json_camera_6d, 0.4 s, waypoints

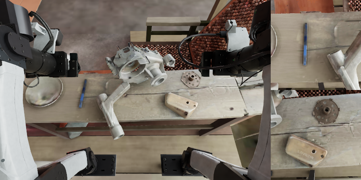R 255 -70 469, 1 -1 100, 100 0 -1, 98. L -234 -69 478, 1 -1 100, 100 -2 -1, 98. Camera 696, -1 -46 -89
{"right": {"position": [0.255, -0.070, 0.469], "rotation": [0.003, -1.000, -0.011, 1.000, 0.003, -0.008], "gripper": 0.098}, "left": {"position": [-0.234, -0.069, 0.478], "rotation": [-0.020, -1.000, -0.014, 1.000, -0.020, -0.006], "gripper": 0.098}}

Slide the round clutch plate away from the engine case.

{"right": {"position": [0.260, -0.073, 0.501], "rotation": [-0.048, -0.999, 0.015, 0.999, -0.048, 0.003], "gripper": 0.062}, "left": {"position": [-0.234, -0.069, 0.478], "rotation": [-0.020, -1.000, -0.014, 1.000, -0.020, -0.006], "gripper": 0.098}}
